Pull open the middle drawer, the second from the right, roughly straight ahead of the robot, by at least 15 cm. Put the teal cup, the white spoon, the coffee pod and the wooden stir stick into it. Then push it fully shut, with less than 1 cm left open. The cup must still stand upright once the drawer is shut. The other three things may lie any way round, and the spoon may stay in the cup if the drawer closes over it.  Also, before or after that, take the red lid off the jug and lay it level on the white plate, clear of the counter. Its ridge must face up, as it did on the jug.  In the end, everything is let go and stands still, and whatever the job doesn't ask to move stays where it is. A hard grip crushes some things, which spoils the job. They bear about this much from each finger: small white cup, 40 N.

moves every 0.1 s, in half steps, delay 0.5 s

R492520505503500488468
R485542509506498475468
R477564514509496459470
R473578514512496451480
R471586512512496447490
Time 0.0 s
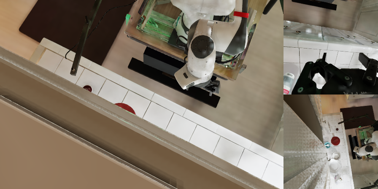C577 R559836330512598483594483472088e572742456

R473586510512496447500
R475586508508498451500
R472582504504502456500
R470578504501506462500
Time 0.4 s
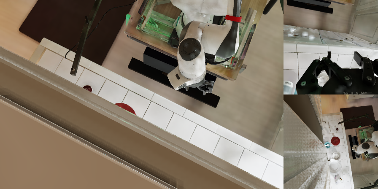C577 R557841332523596486592474471062e569740452

R468578505497508466500
R468578505492512473500
R466580505488516479500
R462584505483522487500
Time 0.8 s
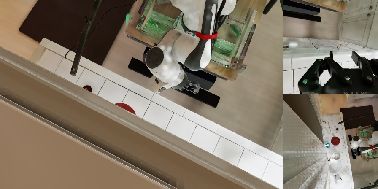C577 R552856336549587490581451469056e560735436

R460588507479526494500
R459590513480528500500
R457590519480528506500
R452588522481526514500
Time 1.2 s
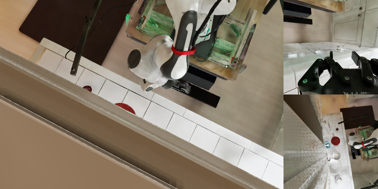C577 R548868339561577484570437465056e554733422

R446584522483524519500
R438580523488520527500
R432576525490516531500
R424570526493512537500
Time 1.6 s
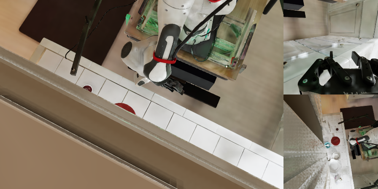C577 R543878340561573469562431462056e551734411

R418566527495508543500
R412560525500506548500
R407556521502504550500
R409558517504502552500
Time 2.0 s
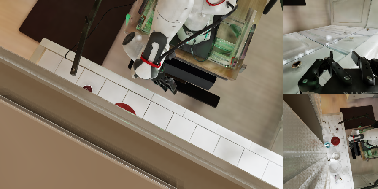C577 R536890343550574455563433460056e548736400

R417558513506500550500
R439548509507498538500
R454550500506496528500
R465550491506496520500
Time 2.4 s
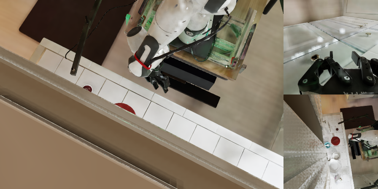C577 R525899347532581451572445458056e547739391

R471548486505498518500
R477546484503498514500
R483534485503498510500
R487530485501498508500
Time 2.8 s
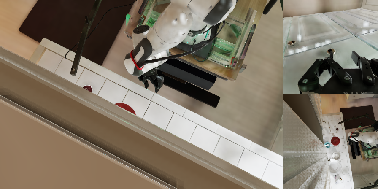C577 R515907349513586451582463456056e546743382

R491524485
R493522483
R495522484
R495522482
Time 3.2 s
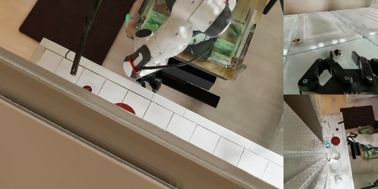C577 R512912349508588453584468455056e546747375

R495522482
R495516486
R495510488
R495506490
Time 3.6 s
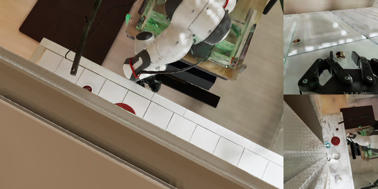C577 R512915347507588453584470455056e546750371

R495502490
R495502490
R495502490
R497502492
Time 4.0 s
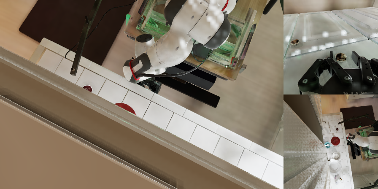C577 R512918346507588453584470455056e546752368

R498502496
hold
hold
hold
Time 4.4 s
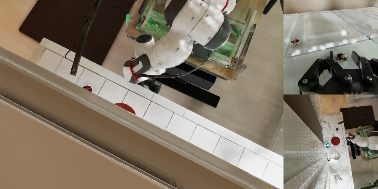C577 R511918346506588453584470455056e546753367

hold
hold
R500498500500500500460
R500498500500500500460
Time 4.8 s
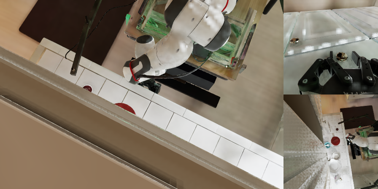C577 R511918345505588453585471456056e546753367

R500498500500500500460
R500498500500500500460
R502498500500500498465
R504498498500498498467
R504498498500498498467
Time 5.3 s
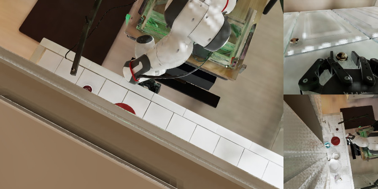C577 R511918345505588453585471456049e546753366

R504498498500500498467
R504498498
R504498498
R504498498
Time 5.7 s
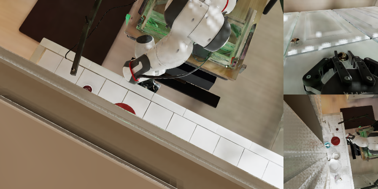C577 R511918345505588453585471456033e546753366

R504498498
R514498519502498498490
R525498540
R537498563506498496490
R549498588508496495490
R561498608509496493490
R566498619509496493490
R563498613509496493490
R558498604509496493490
R544498579508496495490
R533498556506498496490
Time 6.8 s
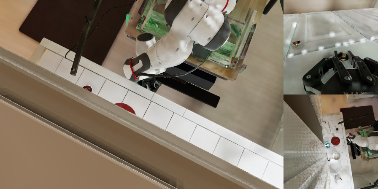C577 R513918349506588454585471456033e546753367

R523498538504498496517
R518498529504498496517
R518498527504498496517
R516498523504498496512
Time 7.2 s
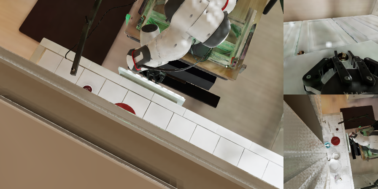C577 R519918361507590456585471456033e546751369

R507496513
R498494502
R494494496
R494494494
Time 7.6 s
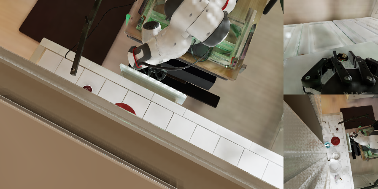C577 R521919365509590458585471456047e546751370

R495494492
R498496494
R498496496
hold
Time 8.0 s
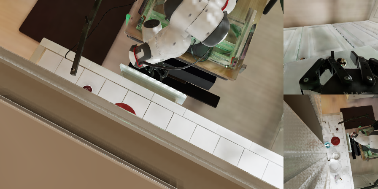C577 R523919367510591459585471456050e545751370

R498480506
R499462512
R497440516
R497422516
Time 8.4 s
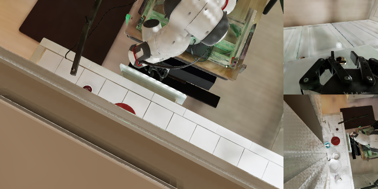C577 R522918367510590458585470456050e545750371

R497410512493504493462
R497404508493504489462
R492404503491502485464
R490404497490502481474
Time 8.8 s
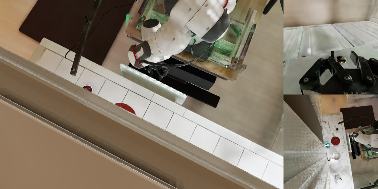C577 R521916368510591460586472457050e545748375

R490406495490504479483
R492408495490504477493
R496418496492504479500e558492654
R500426498492504479500e561498614
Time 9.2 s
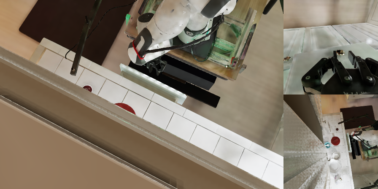C577 R519906371513592462585470457033e546739393

R514450495495504482500
R524476496497504484500
R536496497501502486500
R540506499503500486500
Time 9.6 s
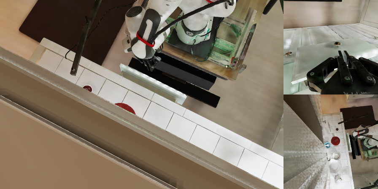C577 R513892372522589461583462460012e550734419

R538508499503498486500
R536508499503498486500
R528508500501500490500
R516506503501500492500
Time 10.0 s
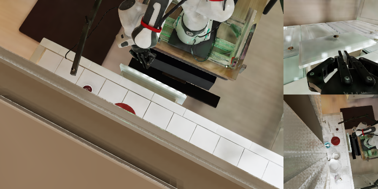C577 R509885371522588457582459459012e556734430

R508506503
R500504502
R496504502
R494502500
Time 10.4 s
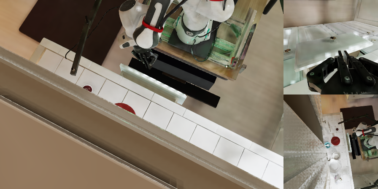C577 R513885371526587458580456459012e556734431

R492500499
R492498497
R494498496
R496498498
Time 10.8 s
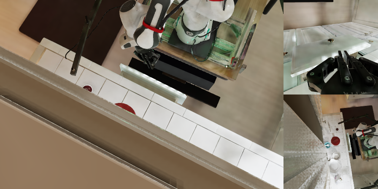C577 R515886371528586458579454459012e556734430

hold
hold
hold
R489500485
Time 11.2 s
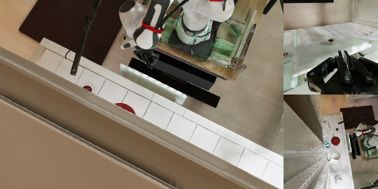C577 R514886371528586458579454459012e555734429

R478498470
R464498451
R457500441
R453504438
R451506438504496502500
R456510447504496502500
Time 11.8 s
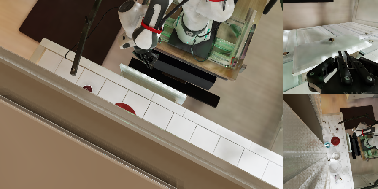C577 R514885371528586458578454458012e555734429

R462510453504496502500
R476530470
R487550483
R495574492
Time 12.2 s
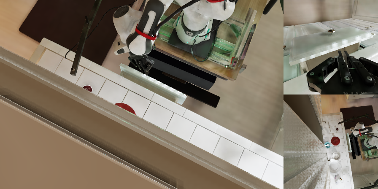C577 R507884361528586456578453458012e551734421

R500590498504494502500
R500588500504494502500
R500582500506494502500
R498560500506494504500
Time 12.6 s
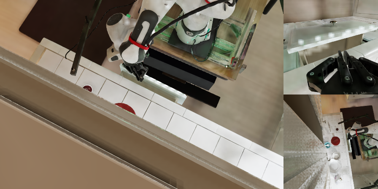C577 R502885356528586457578453458012e547734412

R498538500504494504500
R512520521508492499500
R523508542512490497500
R539502565517488493500
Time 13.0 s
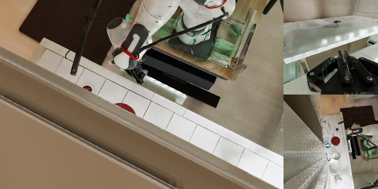C577 R502894355528585456577453458012e543738399

R549502588521488490500
R560500604525488488500
R567498607525490488500
R559496584519494490500
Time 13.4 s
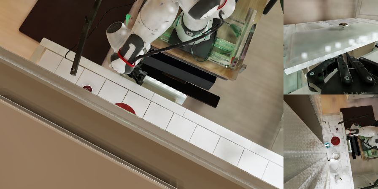C577 R502900356529586459579454459012e540741390

R554496572515496493500
R549494560514496495500
R544494555514494495500
R542494549512494497500
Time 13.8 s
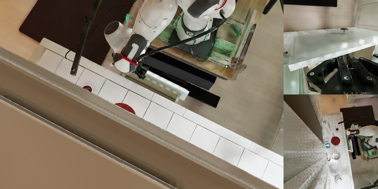C577 R506900367537588471580454460012e540740393

R535494535508496499500
R532496530508498499500
R530496528506498500500
R530498528508498499500
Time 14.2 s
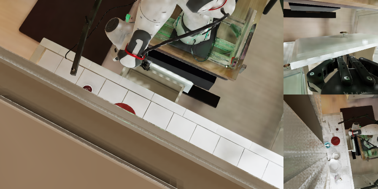C577 R510900375541589478579453460012e540739396

R530498528506498500500
R528496528506498500500
R528496528506496500500
R526496522
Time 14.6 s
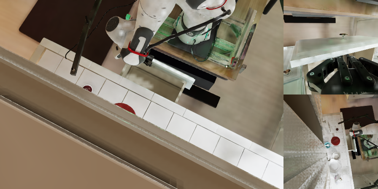C577 R513900380543588482579453460012e541738398

R523496516
R521498510
R519498507
R519498507
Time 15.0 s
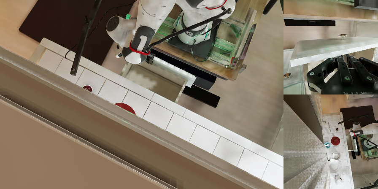C577 R514900382545588485578453459012e541738399

R519498507
R519498507
R516498503
R512498503
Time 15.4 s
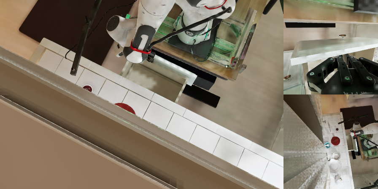C577 R515900384545588486579453459012e541738400

R508500501
hold
hold
hold
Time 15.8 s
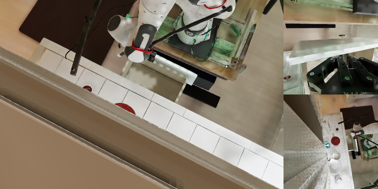C577 R516900385545588487579454459012e541737401

hold
hold
hold
hold
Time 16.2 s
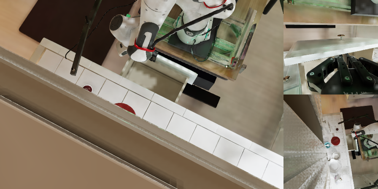C577 R518900385545589487579454459012e542737403

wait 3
R494478494
R491454489
R486428477
R487408463494502500500
R486398445492504503540
R481396437492502505540
R477400432494500506539
R470404430498496506530
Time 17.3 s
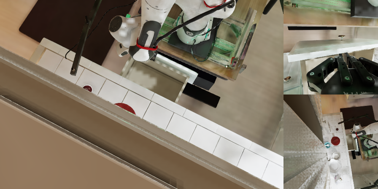C577 R517898386544589491580456459012e543736407

R465408433503494508521
R461410435505492508513
R461412439507492507500
R461414439507492507500
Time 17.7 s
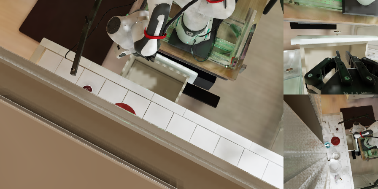C577 R514885379542590491582458460032e550734424

R461414439507492507500
R463414439507492507500
R465412437507492507500
R467412436507492507500
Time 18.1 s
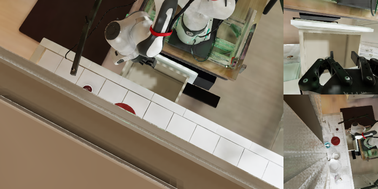C577 R510875369538592494585463463053e554734429

R469410436505492508500
R469410438503492508500
R471410440503492510500
R471410440501494510500
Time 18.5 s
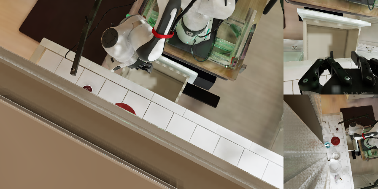C577 R505864360533594497588468465054e556734429

R473410440501494510500
R475408440499494510500
R477408442497496510500
R477408442497496510500
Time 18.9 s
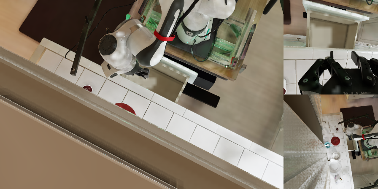C577 R501855352529596498590472467054e556733428

R479406443495496510500
R479406443495498510500
R481406443493498511500
R482406445493498511500
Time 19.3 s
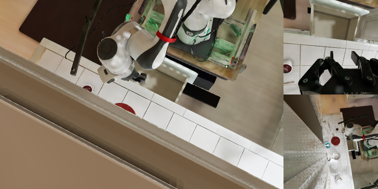C577 R496843342521598496593478470054e556733428

R484406445493498511500
R484408445493498511500
R483410441493496511500
R485412439493494511500
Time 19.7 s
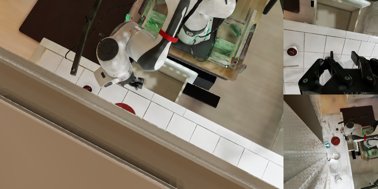C577 R491831334515599491594483471054e557733428

R484424429497490512500
R486436423499486512500
R491458437503488510500
R491476437507484507500
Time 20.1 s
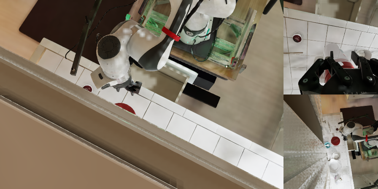C577 R488821327509599486595487472054e557733427

R491486441509482507500
R491490441508480505500
R492490446508480505500
R493492458506484504500
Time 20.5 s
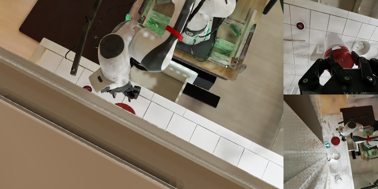C577 R486811318503598481597492475054e557733426

R495494466506484502500
R498494470506484502500
R502494470506484502500
R503496468506484502500
